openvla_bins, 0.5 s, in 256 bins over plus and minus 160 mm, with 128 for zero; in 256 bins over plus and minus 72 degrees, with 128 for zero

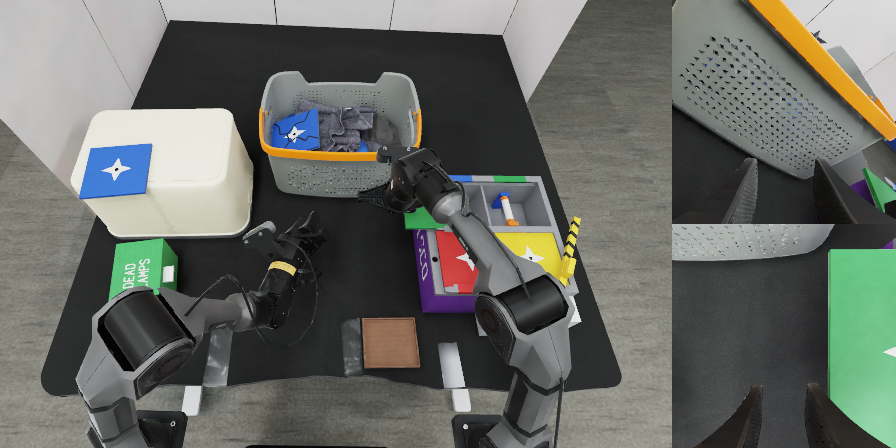R 121 -38 832, -3 21 98, 100 2 3, 23. L -58 -7 812, 27 -71 65, 72 -30 -63, 30. Camera 857, 2 -50 -87

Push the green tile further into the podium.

128 128 128 128 128 128 55 25 116 101 142 71 151 78
